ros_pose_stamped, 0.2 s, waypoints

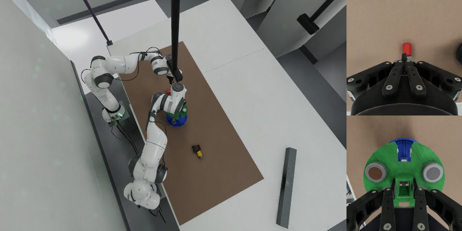R 483 47 297, 0 -1 -100, 100 -9 0, 33. L 561 333 176, -1 0 -100, -13 -99 0, 0. Camera 273 -331 1453, 13 28 -95, 91 -42 0
right_pose: {position: {x: 0.4826, y: 0.0468, z: 0.2968}, orientation: {x: 0.737, y: 0.676, z: -0.003, w: 0.002}}
right_gripper: {position: 0.0332}
left_pose: {position: {x: 0.5611, y: 0.3328, z: 0.1764}, orientation: {x: 0.998, y: -0.064, z: -0.003, w: 0.002}}
left_gripper: {position: 0.0002}

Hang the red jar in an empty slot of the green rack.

right_pose: {position: {x: 0.4813, y: 0.0463, z: 0.2937}, orientation: {x: 0.738, y: 0.675, z: -0.002, w: 0.002}}
right_gripper: {position: 0.0000}
left_pose: {position: {x: 0.5612, y: 0.3328, z: 0.1762}, orientation: {x: 0.998, y: -0.063, z: -0.003, w: 0.002}}
left_gripper: {position: 0.0000}
